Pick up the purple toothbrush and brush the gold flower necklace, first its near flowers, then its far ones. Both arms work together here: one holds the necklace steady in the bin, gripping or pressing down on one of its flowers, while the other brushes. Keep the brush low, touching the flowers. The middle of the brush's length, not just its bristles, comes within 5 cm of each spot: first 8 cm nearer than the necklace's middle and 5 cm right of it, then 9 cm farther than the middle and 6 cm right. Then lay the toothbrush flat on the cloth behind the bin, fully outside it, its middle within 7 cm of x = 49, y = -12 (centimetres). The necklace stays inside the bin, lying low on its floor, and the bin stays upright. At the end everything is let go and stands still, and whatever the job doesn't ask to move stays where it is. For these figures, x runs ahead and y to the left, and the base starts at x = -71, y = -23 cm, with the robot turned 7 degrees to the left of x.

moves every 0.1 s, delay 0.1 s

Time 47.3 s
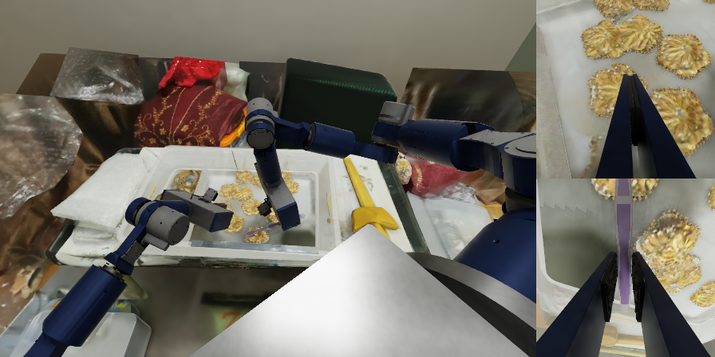C546 R513647350519598508465499594013e565588360 L469650364530574560589501455000e428602249 E465546

R500496500
R500496500
R500497500
hold
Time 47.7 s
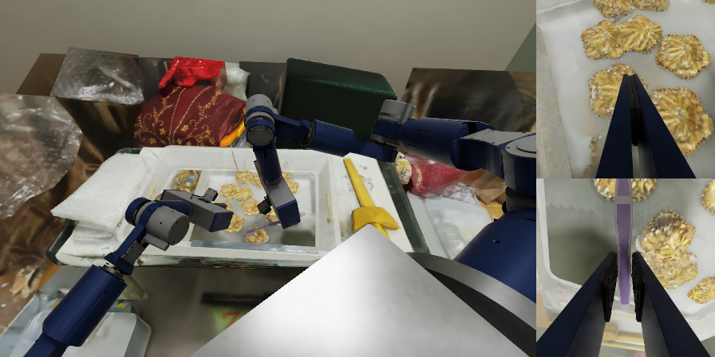C546 R513646350519598508465499594013e565587360 L469650364530574560589501455000e428602249 E465546

hold
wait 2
R501498505500502499490
R502496511500504499490
R502495513500504500490
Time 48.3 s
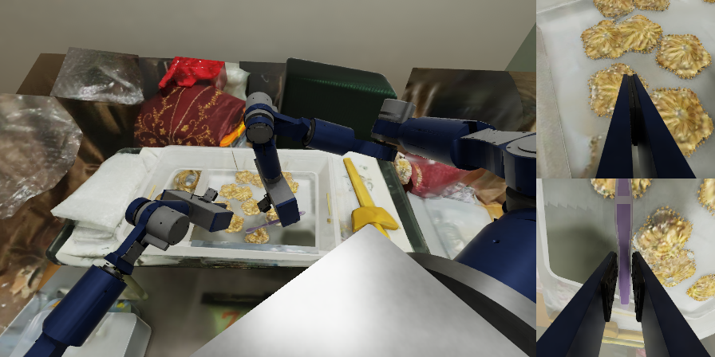C546 R513644352520598507469499595013e565586361 L469650364530574560589501455000e428602249 E465546

R503495513500504500490
R503497513500504499490
R503499513500504499490
R503499513500504500490
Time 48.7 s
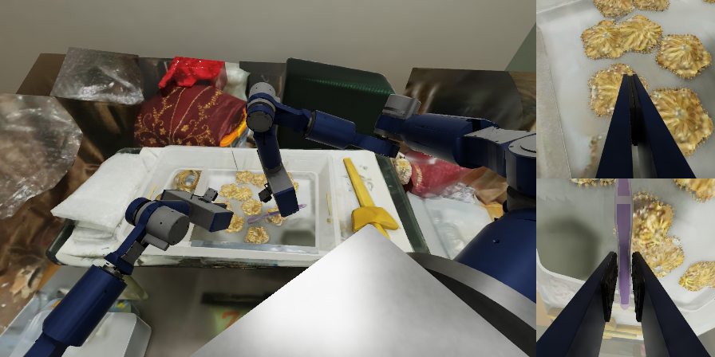C546 R515643358521598506474500597013e566584361 L469650364530574560589501455000e428602249 E465546

R503498514500504500490
R503498514500505499490
R503499514500505499490
R502499511500503500490
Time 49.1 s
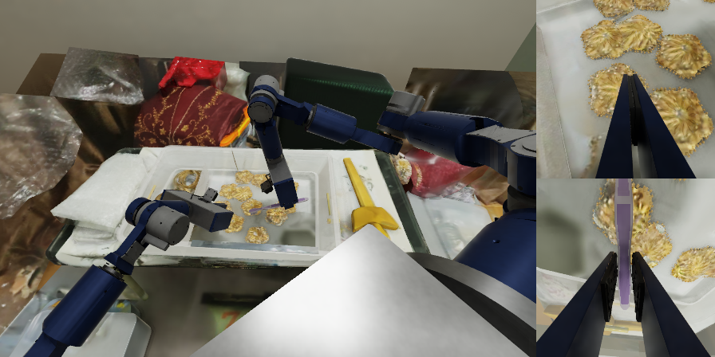C546 R516642364522597504481500598013e567583362 L469650364530574560589501455000e428602249 E465546

R502499511500503500490
R503500513500504499490
R503500514501505499490
R502500514501504500490
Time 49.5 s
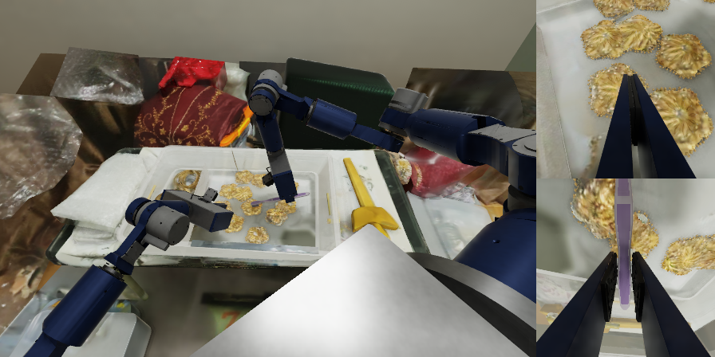C546 R517642368524597504486500599013e568581363 L469650364530574560589501455000e428602249 E465546

R503500514500504500490
R503500514500504499490
R502500511500504499490
R502501511500504500490
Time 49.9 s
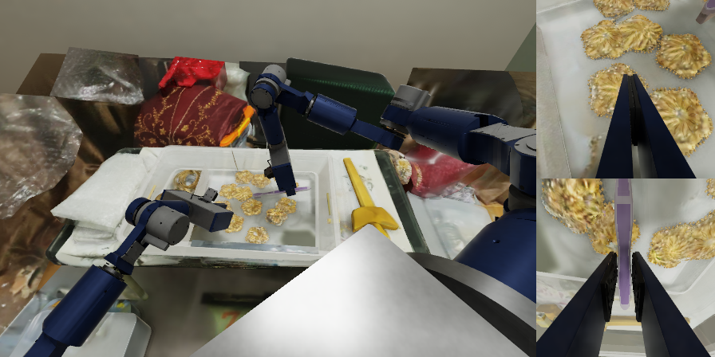C546 R518642374525597502492500600013e568580363 L469650364530574560589501455000e428602249 E465546

R503501513500504500490
R503500514500504499490
R503500514500504499490
R502501513500504500490
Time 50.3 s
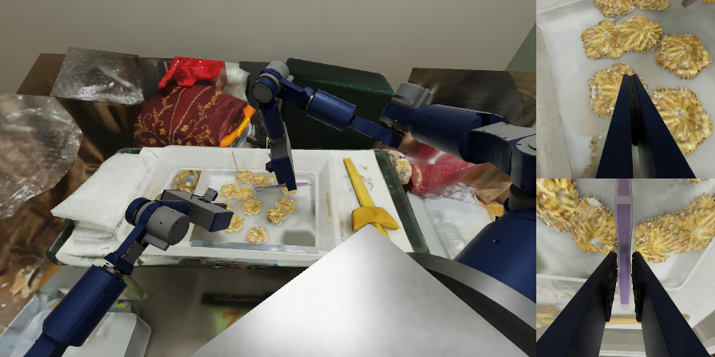C546 R519642381525597500499500600013e567579363 L469650364530574560589501455000e428602249 E465546

R503501513500504500490
R502500512500504500490
R502503511500504499490
R502505511501504499490
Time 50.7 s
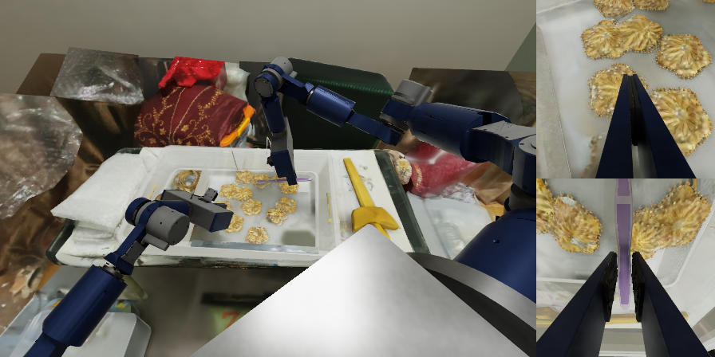C546 R520643385526597499505500600013e567578364 L469650364530574560589501455000e428602249 E465546

R502506512501504500490
R503506512500504500490
R503505510500504499490
R502507508500504499490
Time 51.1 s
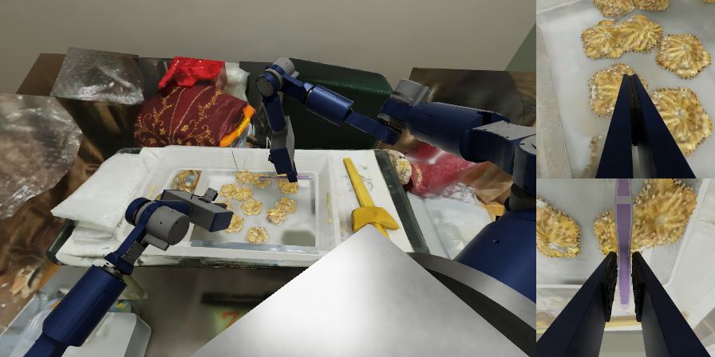C546 R521646391527596498512499599013e565578363 L469650364530574560589501455000e428602249 E465546

R501511507500504500490
R495507505
R488502503500502500490
R485501502500503500490
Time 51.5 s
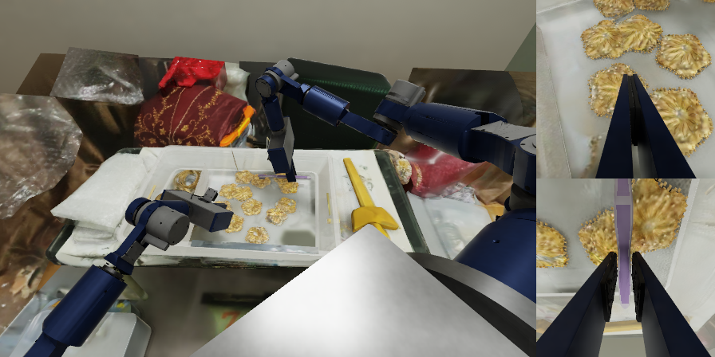C546 R518648392527596496516499599013e561577363 L469650364529574560589501455000e428602249 E465546

R492500500
R492500500
R488501502500502500490
R486500502
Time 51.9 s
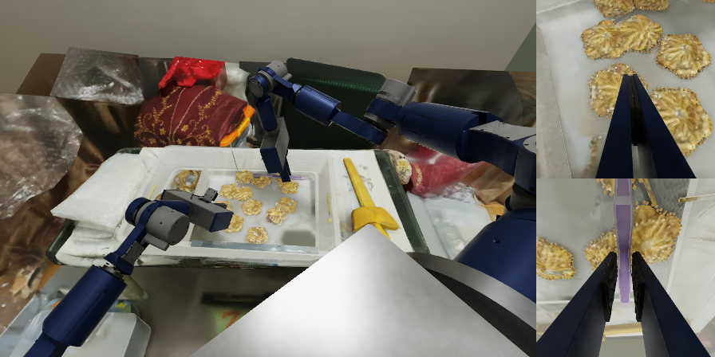C546 R515648393527596496519499598013e556576362 L469650364529574560589501455000e428602249 E465546

R486500502500502500490
R487500501500503500490
R487500501
R486500502500502500490
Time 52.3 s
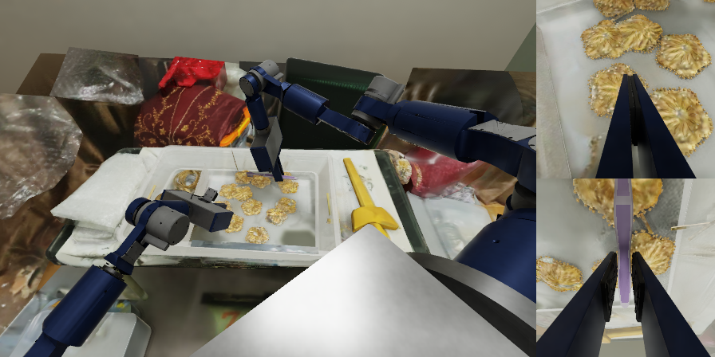C546 R509648393526596495522499598013e549574360 L469650364529574560589501455000e428602249 E465546

R486500501500503500490
R492500501
R504500500500499500490
R512501499500497500490
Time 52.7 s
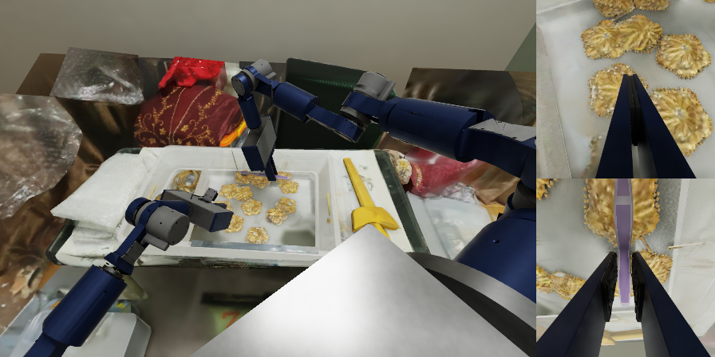C546 R506648394526597495523499597013e545572359 L469650364529574560589501455000e428602249 E465546

R514501498
R509501499
R509501500500498500490
R512500499
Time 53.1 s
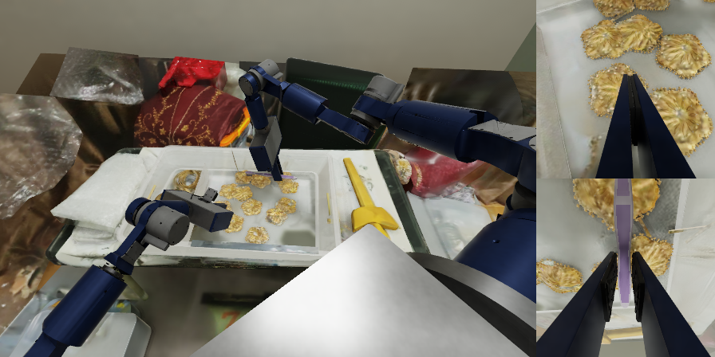C546 R510648394526597496520499598013e552575361 L469650364530574560589501455000e428602249 E465546

R514500498500498500490
R514501498500497500490
R513501499
R513501499500498499490
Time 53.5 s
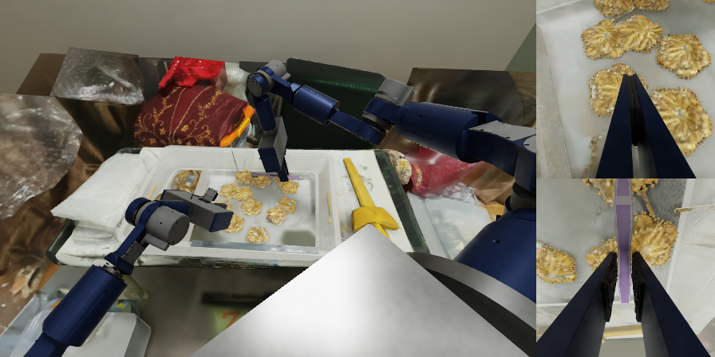C546 R517648393526597497517499599013e559577362 L469650364530574560589501455000e428602249 E465546

R514501499
R514501498500498500490
R509500499
R497500501
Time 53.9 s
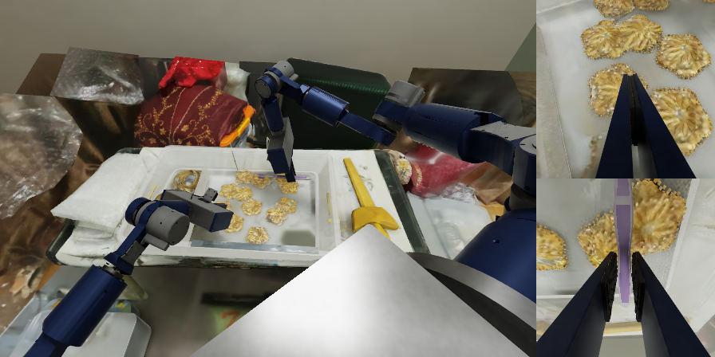C546 R521648392526596497515499599013e562578363 L469650364530574560589501455000e428602249 E465546

R488501502500502500490
R486501501
R492500500
R492500501500502500490
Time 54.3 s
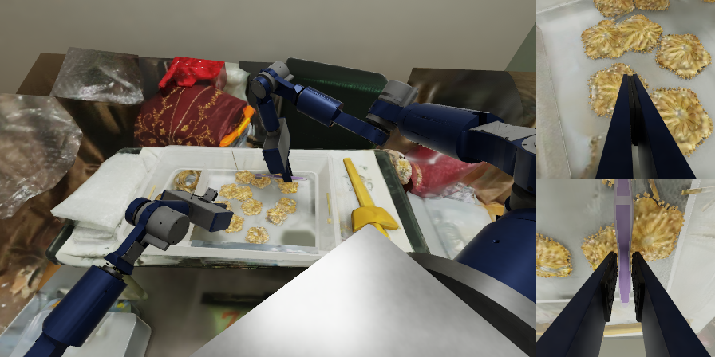C546 R517648392527596497516499599013e558577362 L469650364530574560589501455000e428602249 E465546

R488500502
R486500501500502500490
R486500501500503500490
R487501502
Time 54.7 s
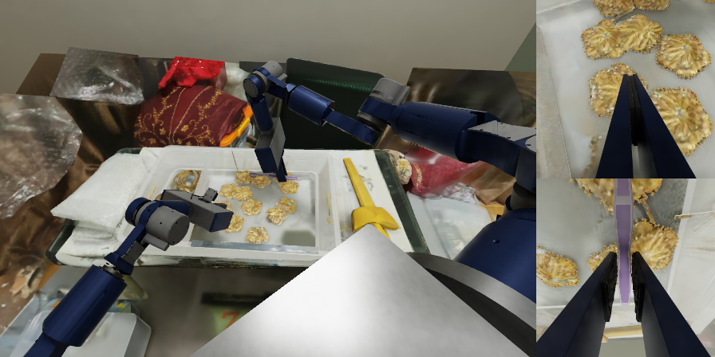C546 R511648393527596495521499598013e551575361 L469650364529574560589501455000e428602249 E465546

R487500502500502500490
R487500501
R486500501500502500490
R492500501
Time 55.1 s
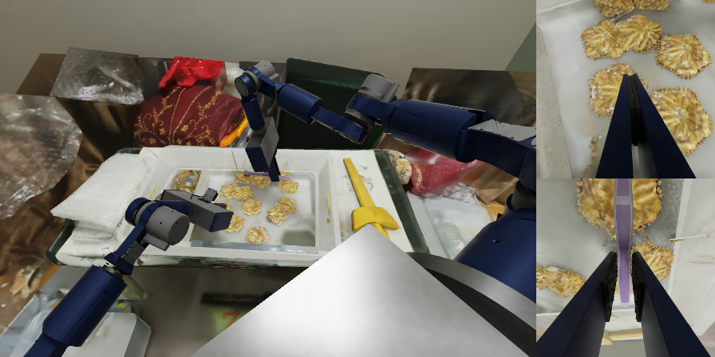C546 R506649394527596494524499597013e547573359 L469650364529574560589501455000e428602249 E465546

R503500499
R512501499500498500490
R515501499500497500490
R509501499
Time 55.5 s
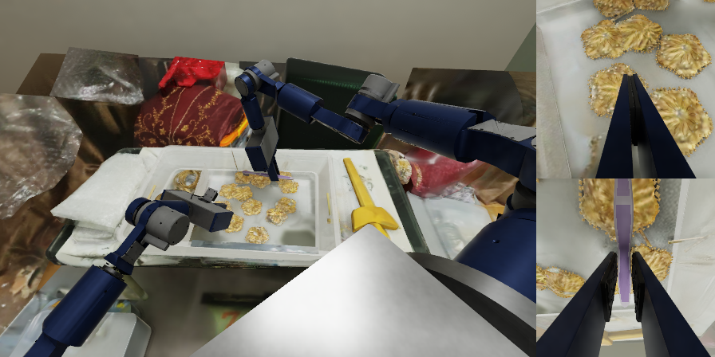C546 R509648394526596495521499598013e549574360 L469650364529574560589501455000e428602249 E465546

R509501499500499500490
R511500499500498500490
R513501499
R512501499500498500490
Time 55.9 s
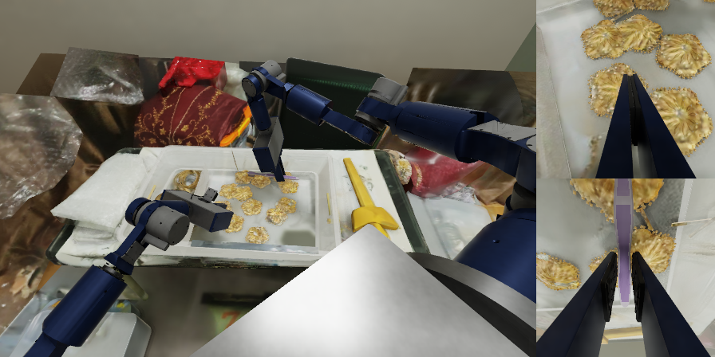C546 R513648393526596496519499598013e555576361 L469650364530574560589501455000e428602249 E465546

R510501499
R509500499500498500490
R506500500
R505501500
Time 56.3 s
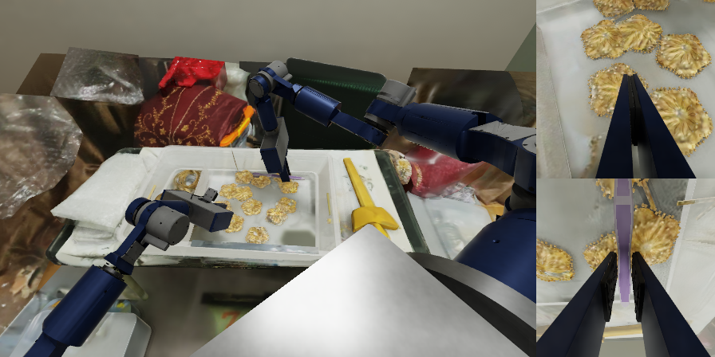C546 R516648393526596497517499599013e559577362 L469650364530574560589501455000e428602249 E465546

R506500499
R507500499500499500490
R506501499
R506501499500499500490
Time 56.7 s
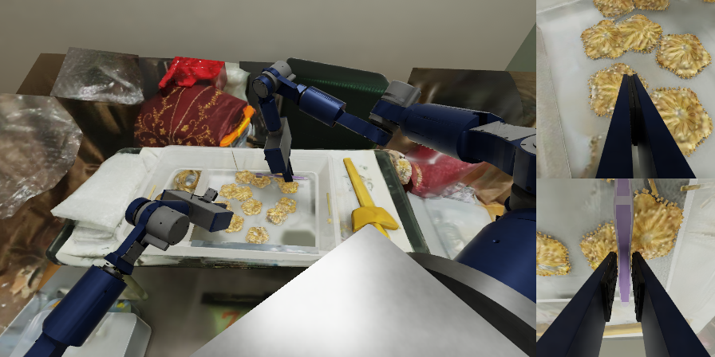C546 R519648393526597497516499599013e562578363 L469650364530574560589501455000e428602249 E465546

R505500500
R505500500
R504501500500499500490
R502495500
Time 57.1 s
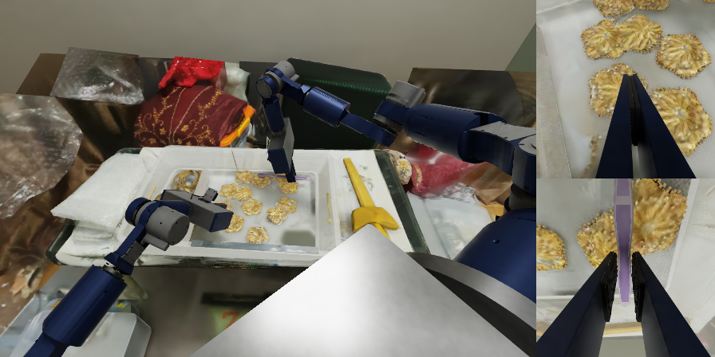C546 R521648392526597497515499599013e564578363 L469650364530574560589501455000e428602249 E465546

R500488500
R500490500
R500497500
hold
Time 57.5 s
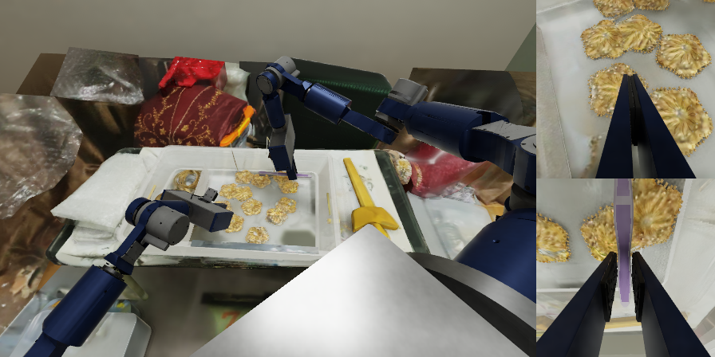C546 R521645392526596497514499599013e564577364 L469650364530574560589501455000e427602248 E465546

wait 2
R501494500 L500501499
R502488501 L500500498
R501486501500499501490 L500500497
R500492501 L500501498
